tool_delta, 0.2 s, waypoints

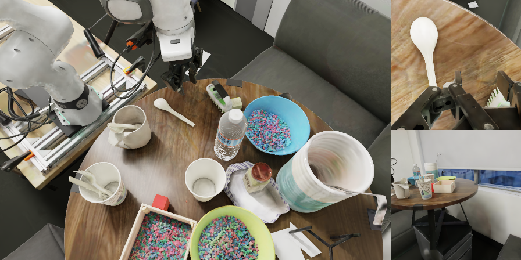R -19 595 443, 11 99 -9, 64 0 77, 49. Camera 651, 1 89 45, 100 -1 0

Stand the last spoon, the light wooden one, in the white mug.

R478474496500513497479
